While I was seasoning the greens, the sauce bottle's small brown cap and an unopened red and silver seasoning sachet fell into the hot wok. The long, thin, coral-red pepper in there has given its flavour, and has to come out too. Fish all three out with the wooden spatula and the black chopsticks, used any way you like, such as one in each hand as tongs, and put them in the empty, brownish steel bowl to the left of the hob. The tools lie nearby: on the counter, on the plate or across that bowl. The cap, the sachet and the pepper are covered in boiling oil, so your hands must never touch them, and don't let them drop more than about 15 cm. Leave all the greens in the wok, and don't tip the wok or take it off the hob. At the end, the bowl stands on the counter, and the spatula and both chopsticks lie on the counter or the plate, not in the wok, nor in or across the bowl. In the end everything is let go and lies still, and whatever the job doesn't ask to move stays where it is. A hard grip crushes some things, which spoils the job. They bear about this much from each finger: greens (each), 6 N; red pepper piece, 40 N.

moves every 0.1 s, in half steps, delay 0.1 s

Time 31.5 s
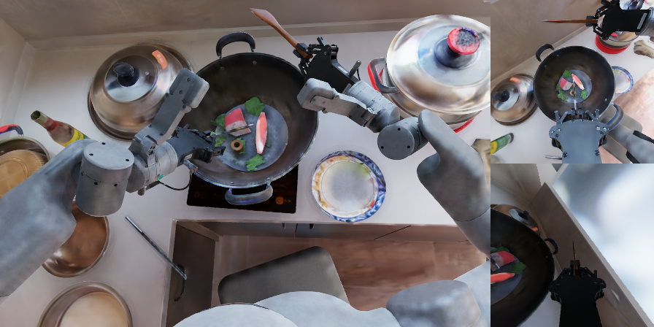C571 R506640357436513576543424549007e603666257 L464649317535576554582504442007e384597227

R484480479474492486495e518432545
R494484475477494486495e516436532
R504486476480496489495e515444522
R509490479481498490495e513452512
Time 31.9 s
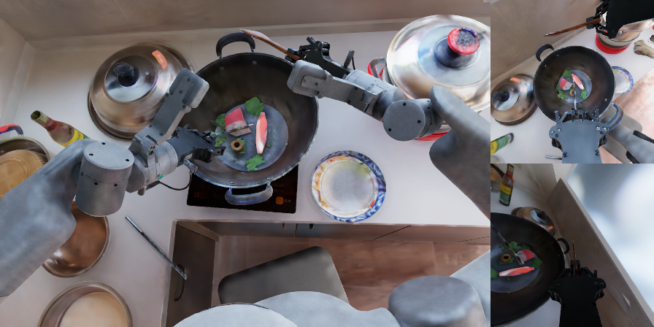C571 R503638351434532568534432565007e606654265 L464649317535576554582504442007e384597227

R511494483486500492495e510460510
R511494488490502493495e507470504
R507496493493502496495e504482504
R504496499e501492501
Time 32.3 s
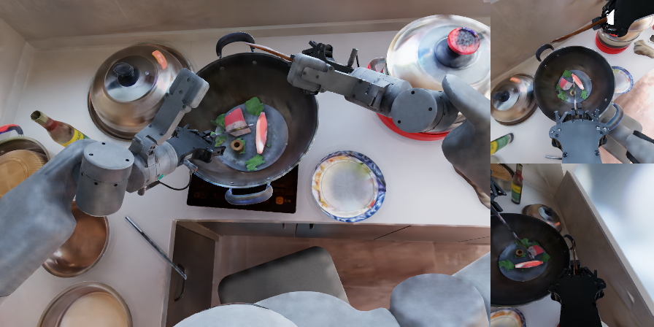C571 R505638348436540565531437571007e608648266 L464649317535576554582504442007e384597227

hold
hold
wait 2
R500500503e500498500
R493500502500496500495e500498503
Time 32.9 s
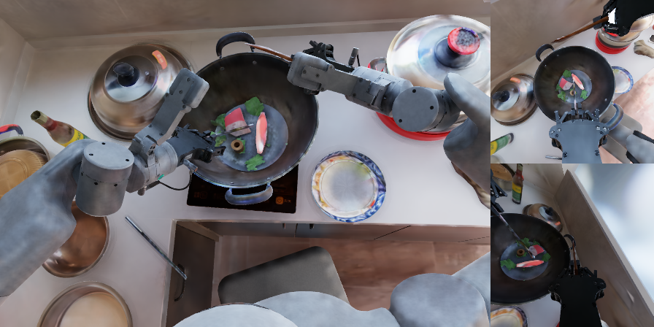C571 R505637348436541565531437571007e608647267 L464649317535576554582504442007e384597227

R483498500500492500495e496496507
R476498499500488500495e493494513
R467494499500484500495e490492519
R462494499500480500495e488490524
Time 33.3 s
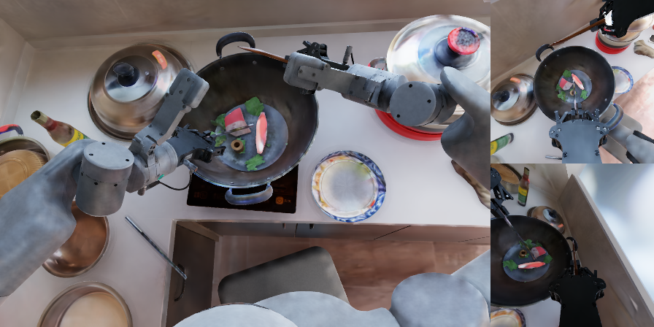C571 R500638348431541559525437574007e607645269 L464649317535576554582504442007e384597227

R459494499500478500495e486484526
R459494499500476497495e485480530
R459494497500476494495e484474531
R462492497504474493495e484468531
